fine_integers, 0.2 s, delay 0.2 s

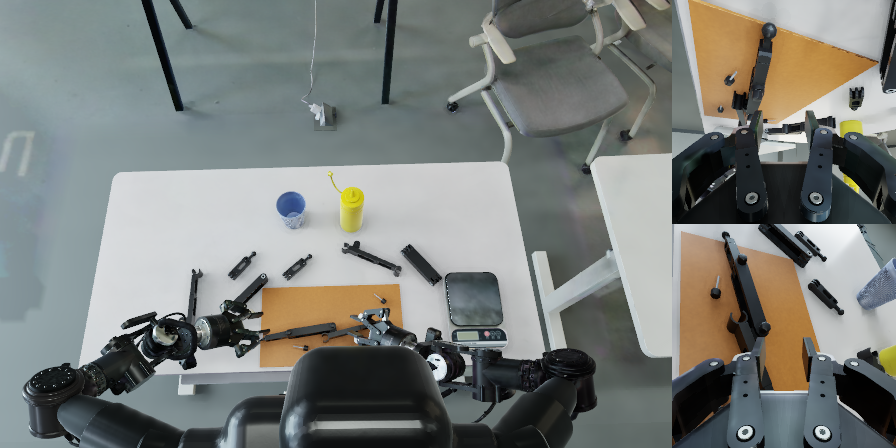R 284 -38 100, 44 69 -58, 88 -18 45, 36. L 290 190 92, 28 -68 -68, 91 41 -3, 43. Camera 34 -2 1272, 41 1 -91, 0 -100 -1
28360,-3757,10026,-18514,-18727,-13302,3622,28993,19034,9164,12957,20266,-5998,4312

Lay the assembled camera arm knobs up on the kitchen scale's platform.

29012,-7798,13065,-9523,-26840,-16337,3764,32495,28162,6599,8762,21399,-4249,4436
